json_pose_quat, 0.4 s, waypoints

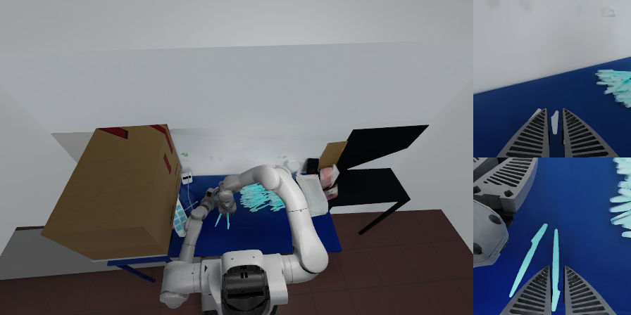R 410 46 28, 1 0 -100, 1 -100 0, 19. L 593 94 26, 77 -36 -53, -42 -91 0, 20. Camera -129 22 1303, 61 -4 -79, -8 -100 -1
{"right": {"position": [0.410, 0.046, 0.028], "rotation": [0.001, -1.000, -0.003, -0.006], "gripper": 0.019}, "left": {"position": [0.593, 0.094, 0.026], "rotation": [0.104, 0.854, -0.190, 0.473], "gripper": 0.020}}

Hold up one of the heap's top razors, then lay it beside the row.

{"right": {"position": [0.407, 0.044, 0.051], "rotation": [0.001, -0.954, 0.301, -0.001]}, "left": {"position": [0.591, 0.101, 0.043], "rotation": [0.102, 0.853, -0.190, 0.475], "gripper": 0.022}}
